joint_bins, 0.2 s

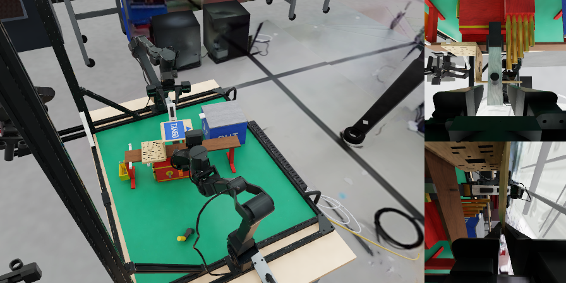R joints 10 81 34 48 23 -90, -3 -38 245, 23 97 0, 1 0 100, 4. L joints 10 42 39 -22 22 10, -15 174 253, -22 -90 -38, 97 -24 0, 36. Camera -272 -810 1052, 29 64 -71, 91 -41 0

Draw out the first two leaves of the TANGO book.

106 126 116 139 106 129 0 128 128 128 128 128 128 115
